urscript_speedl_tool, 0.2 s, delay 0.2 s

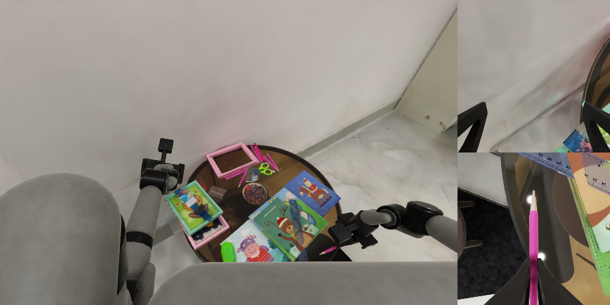R 338 696 277, -34 93 -15, -37 2 93, 6. L -229 626 523, -16 66 73, 97 23 0, 89. Base. Camera 749, 0 72 69, 100 0 0

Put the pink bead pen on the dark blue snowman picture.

speedl(in_tool([0.003, -0.001, 0.002, 0.02, 0.00, 0.00]), a=5) # right
rq_move(255) # right
speedl(in_tool([0.000, 0.000, 0.000, 0.00, 0.00, 0.00]), a=5) # left
rq_move(2) # left
set_base([0.000, 0.000, 0.00])
